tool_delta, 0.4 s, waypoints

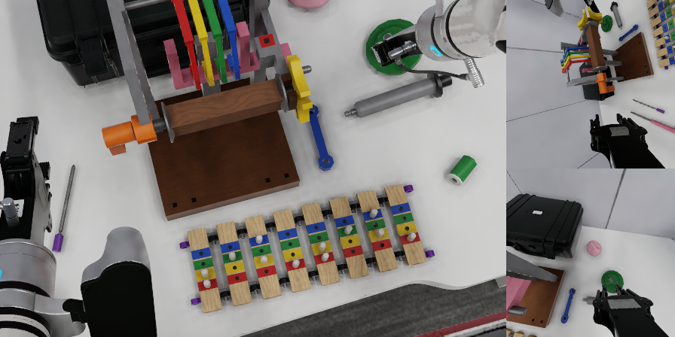R 172 718 417, -12 89 43, 89 -9 45, 29. L -203 589 226, -16 48 86, -1 87 -49, 50. Camera 822, 0 94 34, 100 0 0

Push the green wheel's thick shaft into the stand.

R501510517489499445499 L500500500500500500498
